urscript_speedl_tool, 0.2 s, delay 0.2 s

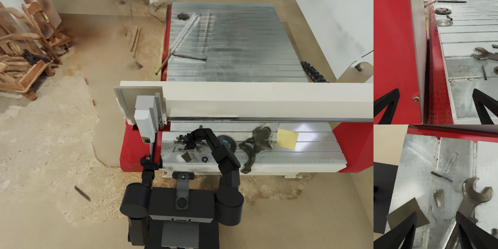R 2 1282 662, -57 82 -7, -11 1 99, 52. L -214 1272 572, 5 35 94, 100 0 -6, 99. Camera 1351, 1 83 55, 100 -1 0

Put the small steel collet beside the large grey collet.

speedl(in_tool([0.007, 0.010, 0.074, 0.00, 0.00, 0.00]), a=5) # right
rq_move(123) # right
speedl(in_tool([0.000, 0.000, 0.000, 0.00, 0.00, 0.00]), a=5) # left
rq_move(2) # left
